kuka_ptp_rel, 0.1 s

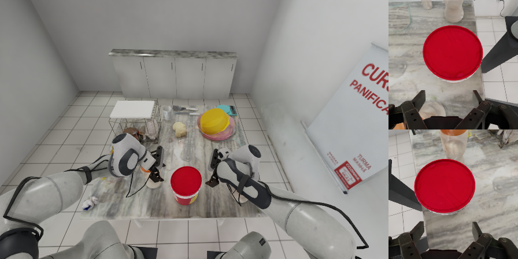R joints 40 -37 -38 -157 8 136 -76, 387 -139 276, 11 47 -88, 97 -23 0, 88. L joints -46 -35 41 -154 -4 132 78, 389 120 277, 3 -45 -89, -100 -7 0, 88. Camera -71 -50 1129, 70 1 -72, 5 -100 3

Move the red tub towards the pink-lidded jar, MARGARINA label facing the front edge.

R: PTP_REL {A1 1.32, A2 0.90, A3 -1.27, A4 -0.14, A5 0.74, A6 0.67, A7 -2.11}
L: PTP_REL {A1 -1.57, A2 1.49, A3 1.19, A4 0.31, A5 -0.94, A6 0.52, A7 2.00}
